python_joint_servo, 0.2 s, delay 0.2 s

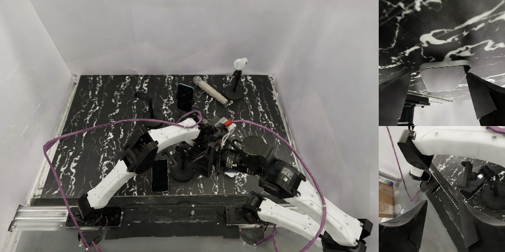R joints 52 34 49 -30 -13 34, 103 -78 310, 40 88 -27, 67 -48 -56, 52. L joints -57 145 126 -65 8 -114, 240 -168 21, -7 -17 -98, 84 -54 3, 89. Camera -177 -42 939, 54 -3 -84, -2 -100 2
right.servo_j([0.913, 0.598, 0.862, -0.525, -0.219, 0.587])
right.gripper.move(0.052)
left.servo_j([-0.992, 2.535, 2.202, -1.143, 0.144, -1.997])
left.gripper.move(0.089)

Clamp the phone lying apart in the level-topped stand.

left.servo_j([-0.995, 2.525, 2.144, -1.071, 0.146, -2.013])
left.gripper.move(0.090)
